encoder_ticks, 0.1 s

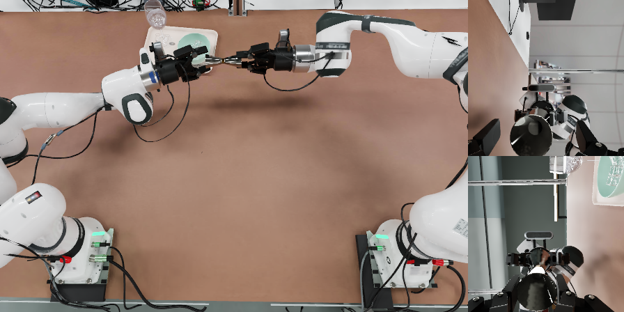R joints -23 65 64 -101 69 144 -53, 561 -2 229, -2 100 0, 0 0 -100, 47. L joints 43 96 -69 -122 66 198 -51, 562 99 239, 36 -93 0, 0 0 100, 89. Camera -62 -7 1060, 33 2 -95, 1 -100 -2
1784,2793,2779,895,2837,3681,1447,47,2537,3145,1266,664,2794,4299,1473,89

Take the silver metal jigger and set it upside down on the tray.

1784,2793,2779,895,2837,3681,1447,7,2537,3146,1268,665,2796,4302,1475,85
